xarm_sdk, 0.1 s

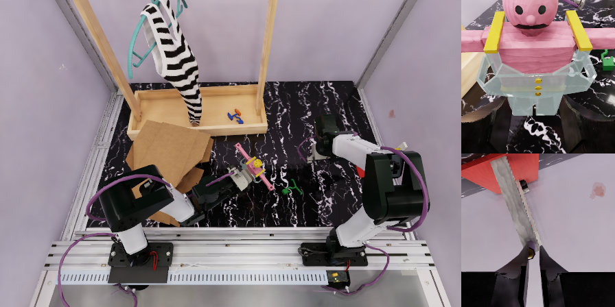R 324 -438 118, 26 -73 -63, 94 5 33, 14. L 253 -39 97, 62 -78 -9, -76 -57 -30, 54. Camera -118 7 853, 51 2 -86, 0 -100 -2
right.set_servo_cartesian([324.1, -437.7, 118.3, 152.1, 44.8, 72.5])
right.set_gripper_position(131)
left.set_servo_cartesian([252.8, -38.7, 97.1, -106.8, -71.8, -125.5])
left.set_gripper_position(526)

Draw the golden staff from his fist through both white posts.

right.set_servo_cartesian([324.9, -442.7, 118.3, 152.2, 44.9, 72.7])
right.set_gripper_position(0)
left.set_servo_cartesian([252.9, -38.8, 97.2, -106.8, -71.9, -125.5])
left.set_gripper_position(135)
